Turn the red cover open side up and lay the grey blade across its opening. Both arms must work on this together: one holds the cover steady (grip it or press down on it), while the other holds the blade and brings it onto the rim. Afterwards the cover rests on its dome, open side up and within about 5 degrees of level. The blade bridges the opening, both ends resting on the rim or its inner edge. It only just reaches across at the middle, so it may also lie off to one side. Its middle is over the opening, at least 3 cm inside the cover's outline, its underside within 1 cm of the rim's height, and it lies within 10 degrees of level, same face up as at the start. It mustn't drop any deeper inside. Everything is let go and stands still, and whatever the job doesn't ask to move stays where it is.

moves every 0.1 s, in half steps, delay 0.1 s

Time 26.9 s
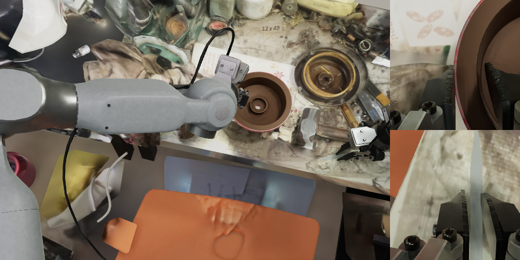C570 R585775331458590493483500599013e613663260 L524765371521586546591500459021e426665319

R500500500500500500495
R500500500500500500495
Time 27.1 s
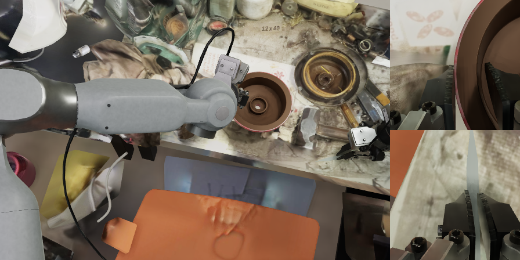C570 R585775331458590493483500599009e613663260 L524765371521586546591500459021e426665319

R500500500500500500495
R500500500500500500495
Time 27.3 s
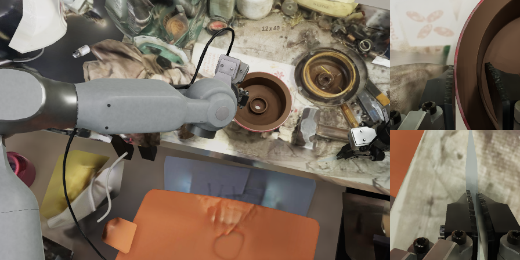C570 R585775331458590493483500599008e613663260 L524765371521586546591500459021e426665319

R500500500500500500495
R500500500500500500506
hold
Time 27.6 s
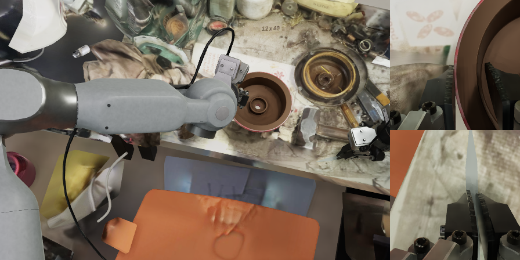C570 R585775331458590493483500599007e613663260 L524765371521586546591500459021e426665319

hold
hold
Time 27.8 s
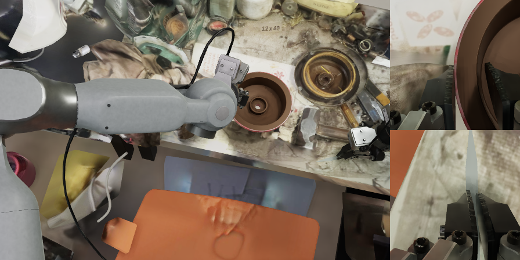C570 R585775331458590493483500599008e613663260 L524765371521586546591500459021e426665319

R500484500
R500470500
R498434501
